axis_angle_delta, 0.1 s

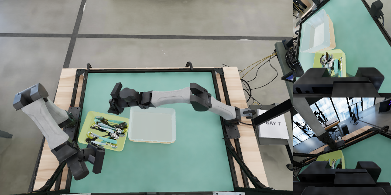R 53 225 104, 6 92 -39, 91 -22 -37, 26. L -161 258 104, 19 -60 -78, -90 21 -38, 26. Camera -297 19 1019, 42 0 -91, -1 -100 -1

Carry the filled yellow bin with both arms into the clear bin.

right position: -0.2 0.0 -0.2; rotation: -0.23 0.45 0.86 0.2; gripper: 2.7
left position: 0.0 0.0 0.0
